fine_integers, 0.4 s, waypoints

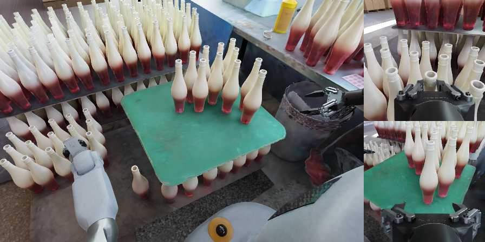R 304 -444 207, 75 32 -58, 39 -92 0, 102. L 843 356 -32, 88 16 -44, 18 -98 0, 28. Camera 107 237 705, 56 -38 -74, -56 -83 0
30408,-44401,20675,-25797,-5286,-13387,10180,84345,35629,-3231,-25801,-2289,-16084,2791

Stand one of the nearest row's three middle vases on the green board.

30408,-44401,20675,-25797,-5286,-13387,10180,83898,35540,1105,-25822,-2288,-16047,0
